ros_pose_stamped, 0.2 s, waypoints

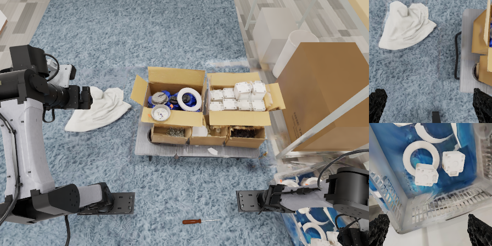R -142 -591 29, -5 -11 -99, -11 -99 11, 85. L 276 356 305, 47 1 -88, 2 -100 0, 94. Camera -93 24 845, 47 -3 -88, -2 -100 2
right_pose: {position: {x: -0.1424, y: -0.5915, z: 0.0285}, orientation: {x: 0.997, y: -0.057, z: -0.021, w: 0.055}}
right_gripper: {position: 0.0852}
left_pose: {position: {x: 0.2764, y: 0.3558, z: 0.3052}, orientation: {x: -0.971, y: -0.009, z: -0.240, w: 0.001}}
left_gripper: {position: 0.0940}

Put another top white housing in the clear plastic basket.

right_pose: {position: {x: -0.0588, y: -0.5325, z: 0.0637}, orientation: {x: 0.997, y: 0.082, z: 0.000, w: -0.004}}
right_gripper: {position: 0.0857}
left_pose: {position: {x: 0.2764, y: 0.3557, z: 0.3053}, orientation: {x: -0.971, y: -0.009, z: -0.240, w: 0.001}}
